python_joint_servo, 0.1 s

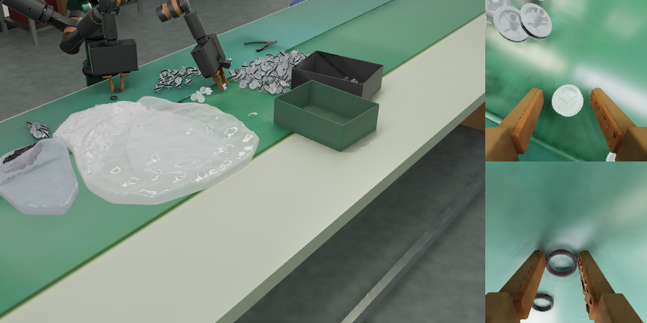R joints 126 -132 83 89 -38 -130 38, 367 -216 13, 0 0 -100, 52 86 0, 24. L joints -139 -137 111 -26 34 83 -77, 602 24 13, 37 19 -91, 44 -90 -1, 35. Camera 1802 -1306 826, -55 65 -53, 77 64 0
right.servo_j([2.202, -2.310, 1.453, 1.554, -0.661, -2.264, 0.670])
right.gripper.move(0.024)
left.servo_j([-2.426, -2.383, 1.935, -0.448, 0.595, 1.451, -1.348])
left.gripper.move(0.035)

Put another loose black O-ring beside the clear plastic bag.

right.servo_j([2.208, -2.307, 1.458, 1.545, -0.654, -2.267, 0.673])
right.gripper.move(0.039)
left.servo_j([-2.420, -2.380, 1.932, -0.463, 0.595, 1.451, -1.342])
left.gripper.move(0.024)
